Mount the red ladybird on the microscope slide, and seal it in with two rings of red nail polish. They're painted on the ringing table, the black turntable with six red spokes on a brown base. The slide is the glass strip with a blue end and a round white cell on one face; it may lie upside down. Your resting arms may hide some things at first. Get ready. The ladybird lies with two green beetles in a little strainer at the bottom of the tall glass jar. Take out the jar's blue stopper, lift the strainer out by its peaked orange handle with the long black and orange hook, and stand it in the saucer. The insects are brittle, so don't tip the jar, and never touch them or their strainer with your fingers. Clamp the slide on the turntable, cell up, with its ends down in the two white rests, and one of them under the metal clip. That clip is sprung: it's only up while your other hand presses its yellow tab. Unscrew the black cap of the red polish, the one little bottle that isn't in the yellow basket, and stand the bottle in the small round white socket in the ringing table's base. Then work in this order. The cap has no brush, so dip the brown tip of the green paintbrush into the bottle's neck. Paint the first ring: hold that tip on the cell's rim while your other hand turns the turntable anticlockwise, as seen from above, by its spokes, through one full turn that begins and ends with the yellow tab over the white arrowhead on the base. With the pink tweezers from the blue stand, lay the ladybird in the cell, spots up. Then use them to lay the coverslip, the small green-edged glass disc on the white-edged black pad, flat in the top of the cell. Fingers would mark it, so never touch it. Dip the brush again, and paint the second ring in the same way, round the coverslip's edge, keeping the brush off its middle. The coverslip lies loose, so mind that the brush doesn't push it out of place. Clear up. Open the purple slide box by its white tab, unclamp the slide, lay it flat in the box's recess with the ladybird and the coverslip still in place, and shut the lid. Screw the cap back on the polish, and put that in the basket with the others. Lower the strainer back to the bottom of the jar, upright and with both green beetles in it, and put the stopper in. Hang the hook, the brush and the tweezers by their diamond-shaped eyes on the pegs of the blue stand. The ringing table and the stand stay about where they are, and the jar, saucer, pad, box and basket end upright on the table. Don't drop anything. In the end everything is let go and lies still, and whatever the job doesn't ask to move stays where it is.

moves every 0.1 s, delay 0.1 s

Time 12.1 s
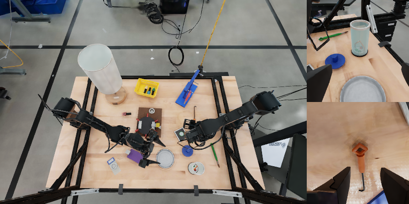C565 R565721315503590543402495519033 L511695265586540468466498406080

R502502505504497498500 L506501495
R501503505504497498500 L503501498
R501503506504497497500
R501503505504497497500
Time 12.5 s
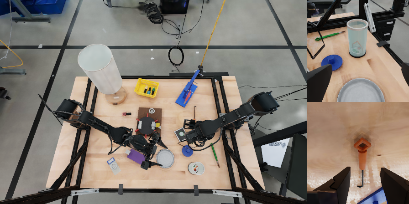C565 R565723317504587549401497514033 L512696264585541467465498407080

R501502505504498498500
R501503504503498498500
R501502504503497498500
R501502504503498498500
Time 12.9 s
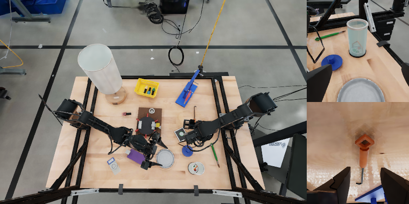C565 R566723318506585553401500511033 L512696264585541467464498407080

R500501503
hold
hold
hold
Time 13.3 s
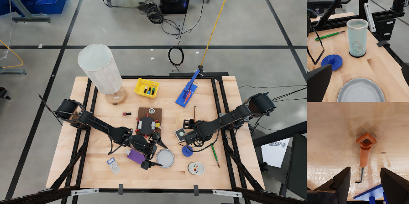C565 R566724319506584554401500510033 L512696264585541467464499407080

R500506501
R501510503500501501500
R500511503
R500507502
R500505502
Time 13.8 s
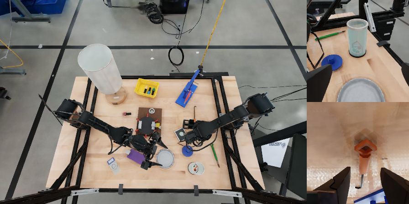C565 R566727320505584554401499511033 L512696264585541467464499407080

R500504503
R500505503
R500505502
R500504502
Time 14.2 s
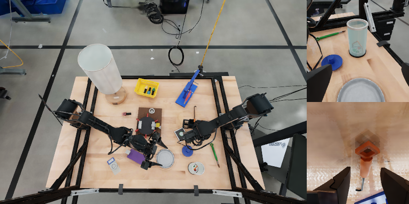C565 R566729321506584554401499511033 L512696264585541467464499407080

R500504503
R500504503
R500502501500500500467
R500500500501500500467
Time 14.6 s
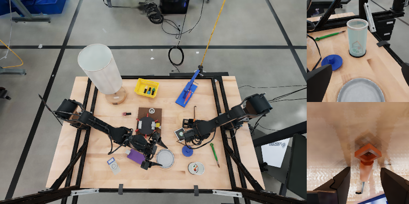C565 R566731322505584554401499511020 L512696264585541467464499407080

R500500500501500500480
R500500500500500500490
R500500500500500500490
R500500500500500500490
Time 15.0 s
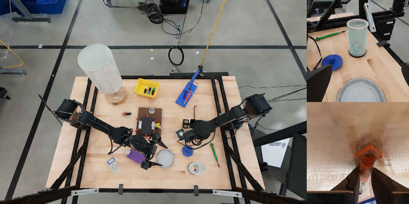C565 R566731322505584554401499511011 L512696264585541467464499407080

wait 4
R500500500500500500522
R500500500500500500522
R500500500500500500517
hold
hold
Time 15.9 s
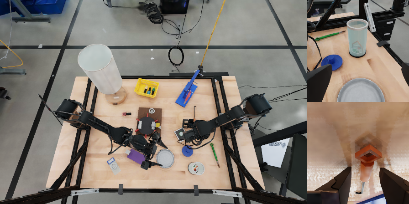C565 R566731322505584554401499511031 L512696264585541467464499407080

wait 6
R499493495
R499486491
R498483490
R499484492
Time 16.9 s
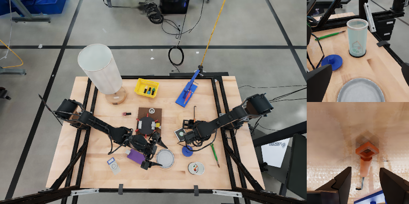C565 R566726319505584555401499511031 L512696264585541467464499407080

R499491495
R500497498
hold
hold
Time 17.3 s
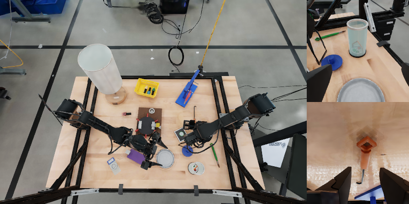C565 R565724318505584555401499511031 L512696264585541467464499407080

hold
hold
R500505503
R500509505
R501510506
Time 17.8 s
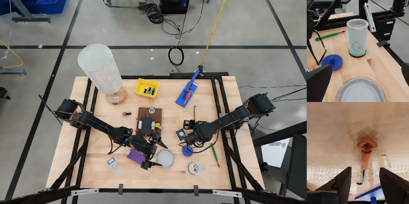C565 R566726319506584554401499512031 L512696264585541467464499407080

R500506504
R501505503
R500505504
R500505504
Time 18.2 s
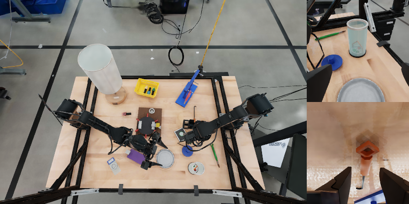C565 R566728320506584554401499512031 L512696264585541467464499407080

R500504503
R501504503
R501504503
R500503503
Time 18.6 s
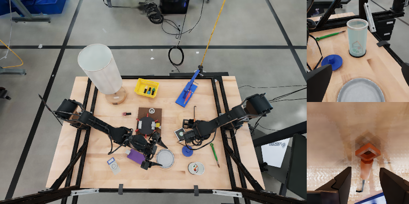C565 R566730322506584554401499512031 L512696264585541467464499407080

R500502502500500499469
R500501501500500499469
R500500500500500500481
R500500500500500500490
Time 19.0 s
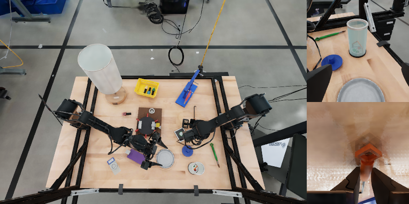C565 R566730322506584554401499512011 L512696264585541467464499407080

R500500500500500500490
R500500500500500500490
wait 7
R500500500500500500522
R500500500500500500522
R500500500500500500518
hold
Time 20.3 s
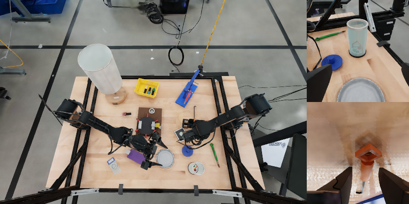C565 R566730322506584554401499511031 L512696264585541467464499407080

hold
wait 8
R499493496
R499486491
R500484490
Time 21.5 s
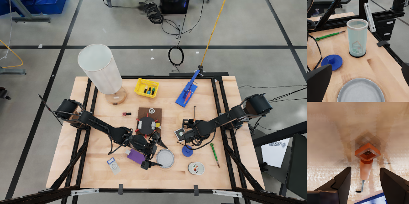C565 R566728320506584554401500511032 L512696264585541467464499407080

R500485490
R499491494
R500497498
hold
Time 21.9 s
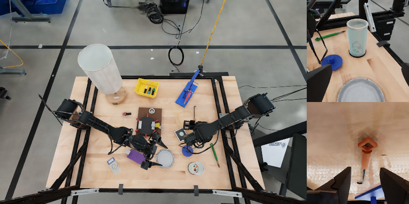C565 R566724318506584555401500512032 L512696264585541467464499407080

hold
hold
hold
R500504504
R500508506
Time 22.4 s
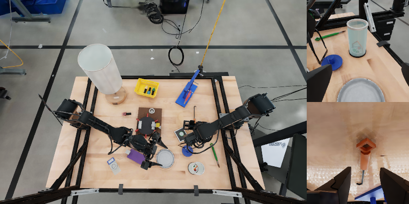C565 R566724318506584554401500512032 L512696264585541467464499407080

R501509507
R500506504
R500505503
R500505503
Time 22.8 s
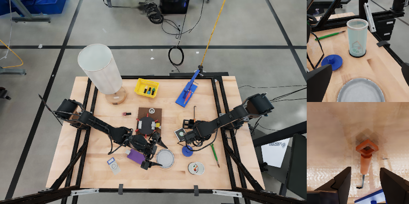C565 R566727320506584554401500512032 L512696264585541467464499407080

R500505503
R499504503
R500504503
R500505503
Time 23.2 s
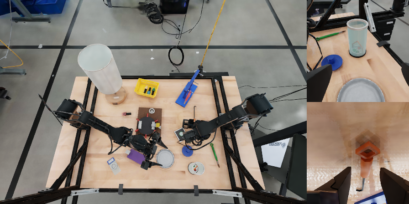C565 R566729321506584554401499512032 L512696264585541467464499407080

R500504502
R499502501500499500468
R500501500500499500468
R500500500500499500481
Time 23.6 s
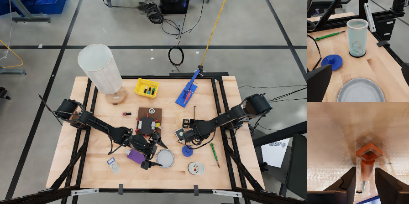C565 R566730322506584554401500511011 L512696264585541467464499407080

R500500500500500500490
R500500500500500500490
R499500500500500500490
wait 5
R500500500500500500522
R500500500500500500522
R500500500500500500518
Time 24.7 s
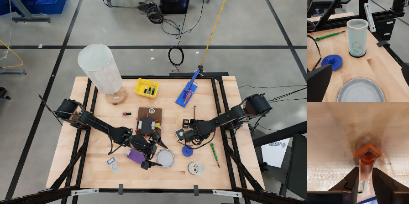C565 R566730322506584554401500511029 L512696264585541467464499407080

hold
hold
hold
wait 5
R500500500500500500468
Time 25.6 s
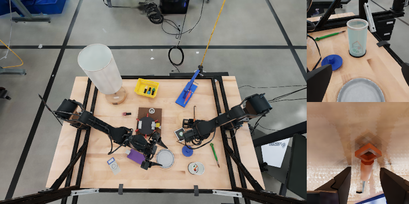C565 R566730322506584554401500511032 L512696264585541467464499407080

R500500500500500500468
R500500500500500500481
R500500500500500500490
R500500500500500500490
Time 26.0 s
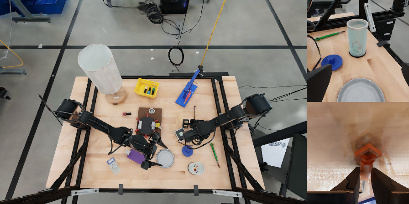C565 R566730322506584554401500511011 L512696264585541467464499407080

R500500500500500500490
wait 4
R500487499
R500474498499501501490
R499470489494503504490
R497474480488506507490
R496478474485507509490
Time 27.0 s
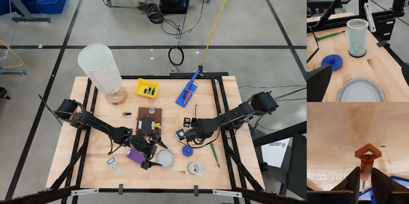C565 R565720318504588548401496515011 L512696264585541467464499407080

R496479474485507509490
R496481475486507509490
R496482476487507508490
R496483476487507508490
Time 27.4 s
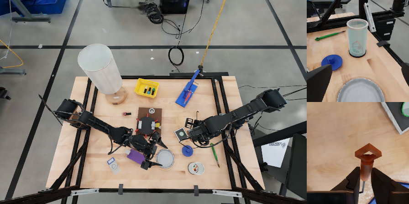C565 R564713308497596529404489526011 L512696264585541467464499407080

R496483477487506507490
R496481476486506508490
R496480474485507509490
R496481475486507509490
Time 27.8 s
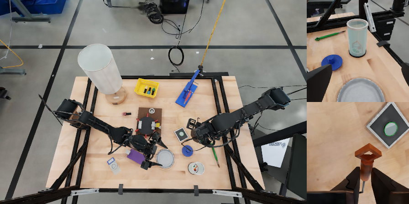C565 R562705298487598512409484537011 L512696264585541467464499407080

R496482477487507508490
R496482477487506507490
R495481476486506508490
R495481475485507508490
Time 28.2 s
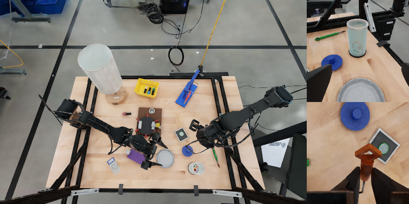C565 R561699289477597496414482548011 L512696264585541467464499407080

R495480475485507509490
R496480475486507508490
R496481477487506508490
R496482477487507508490
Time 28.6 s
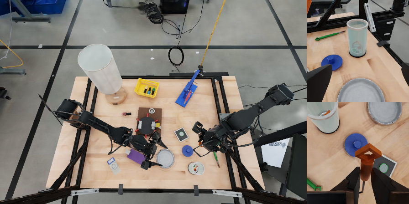C565 R559691279465592480422483560011 L512696264585541467464499407080

R495481476486507508490
R495481476486507508490
R495480477486507508490
R496481477486507508490
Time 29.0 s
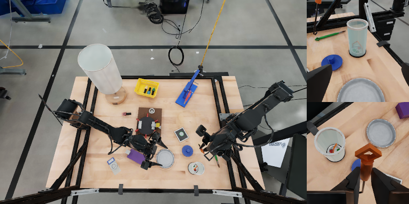C565 R557684269452582467430487570011 L512696264585541467464499407080

R496482478487506508490
R495481477486507508490
R495478475485508508490
R495479476486507508490
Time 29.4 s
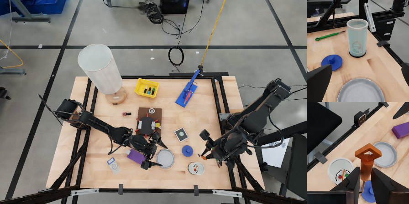C565 R555676259440568458438494578011 L512696264585541467464499407080

R496482479487506508490
R497490489493504504490
R499497496498501501490
hold
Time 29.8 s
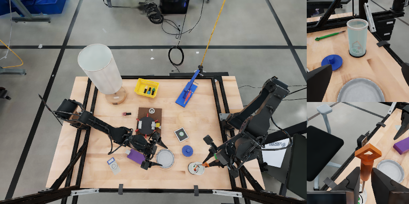C565 R553671254433559455443499582011 L512696264585541467464499407080

hold
hold
hold
hold
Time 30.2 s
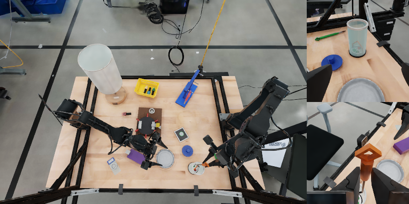C565 R553671254434559454442499582011 L512696264585541467464499407080

R500506501499500500490 L489509504
R500512501498498500490 L477518507
R499513501 L471521510
R499510500499498501490 L471519510
R500509500 L470519510
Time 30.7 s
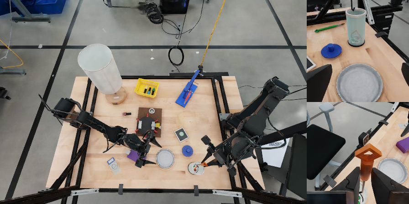C565 R553677254434558452441500581011 L500704267585541467464499407080

R500506500 L482511507
R500508501 L481510507
R500514500 L475512509500501500500
R500518500 L469517511
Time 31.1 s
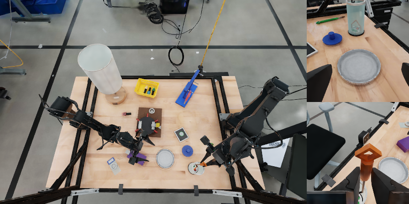C565 R553680254434558451441500580011 L492708270585541467464499407080

R499525500 L471514511
R499533499 L473513510
R499534500 L484507506
R500531500 L494502502
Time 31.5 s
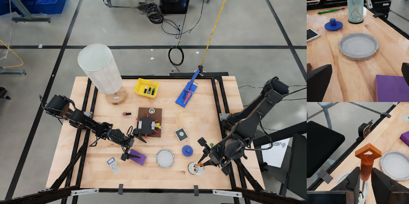C565 R553692254434558451440500580011 L482713274585541466463499407080

R503520496
R506511492
R505499493
R503492497
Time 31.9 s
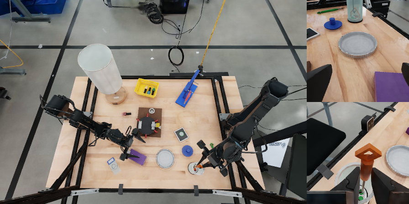C565 R555696252435558451440500580011 L482713274585541466463499407080

R501487499
R500485499
R500479500
R500473501
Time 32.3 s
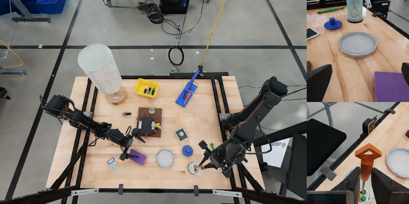C565 R555691251435558451440500580011 L482713274585541466463499407080

R500470501
R500468501
R500467501
R500468500
